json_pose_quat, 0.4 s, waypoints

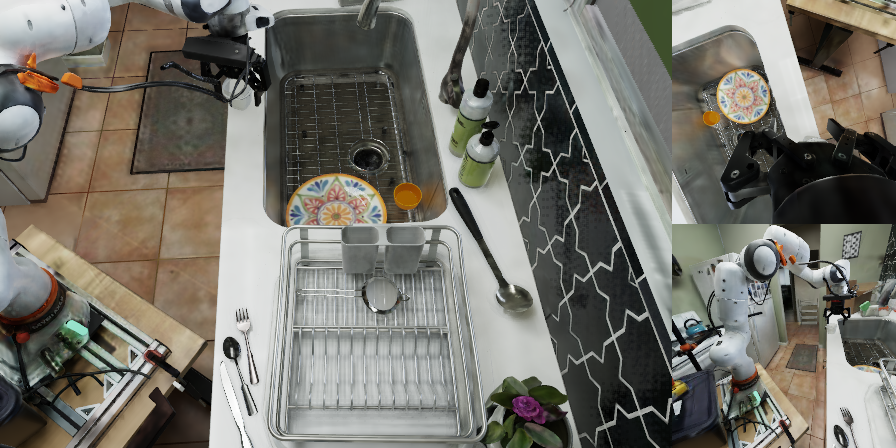R 124 569 102, 12 -21 -97, -95 -30 -5, 89. Camera 752 -11 965, -27 43 -86, 84 54 0
{"arm": {"position": [0.124, 0.569, 0.102], "rotation": [0.050, 0.800, -0.588, 0.110], "gripper": 0.089}}

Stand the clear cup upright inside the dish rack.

{"arm": {"position": [0.076, 0.626, 0.092], "rotation": [0.059, 0.771, -0.629, 0.078]}}
